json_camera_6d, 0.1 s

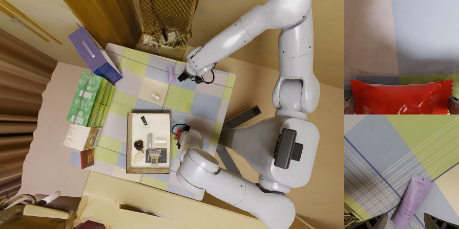R 75 -208 956, -16 1 99, -79 59 -14, 26. L 48 130 1113, -15 0 99, -34 94 -6, 64. Camera 1134, 0 -7 -100
{"right": {"position": [0.075, -0.208, 0.956], "rotation": [0.588, 0.804, 0.084, -0.793, 0.594, -0.136], "gripper": 0.026}, "left": {"position": [0.048, 0.130, 1.113], "rotation": [0.926, 0.349, 0.143, -0.344, 0.937, -0.056], "gripper": 0.064}}

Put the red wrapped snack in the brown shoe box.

{"right": {"position": [0.075, -0.208, 0.956], "rotation": [0.589, 0.804, 0.084, -0.792, 0.595, -0.137], "gripper": 0.030}, "left": {"position": [0.048, 0.130, 1.113], "rotation": [0.927, 0.347, 0.143, -0.342, 0.938, -0.056], "gripper": 0.024}}
